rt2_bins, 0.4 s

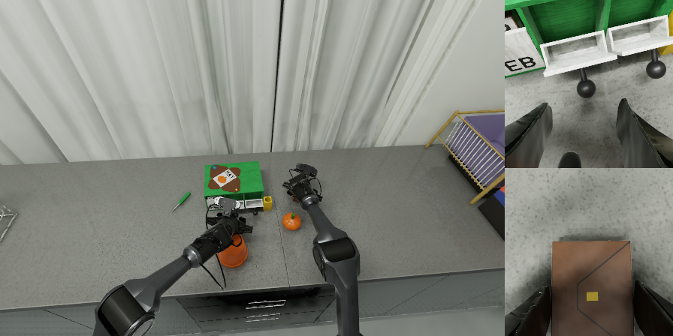R 532 -271 25, 42 -27 -86, -53 -85 1, 58. L 407 9 76, 69 -16 -71, -28 -96 -5, 45. Camera -50 -27 854, 66 -4 -75, -7 -100 0

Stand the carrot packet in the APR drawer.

0 96 144 157 151 128 132 124 105 131 153 154 107 104 140
